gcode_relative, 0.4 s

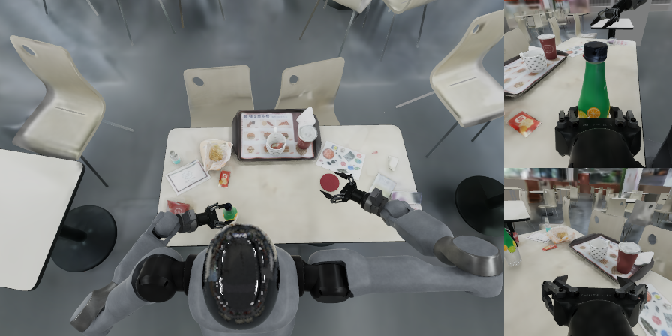R 381 -331 176, 57 67 -47, 76 -64 0, 101. L 261 68 88, 30 -80 -53, -94 -35 0, 63. Camera -18 -14 1363, 36 0 -93, 1 -100 1

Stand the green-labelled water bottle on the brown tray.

T1 G91 G1 X0.0 Y0.0 Z0.0 A0.0 B0.0 C0.0 S101.8
T2 G91 G1 X10.9 Y-1.7 Z42.4 A0.0 B0.0 C0.0 S22.4
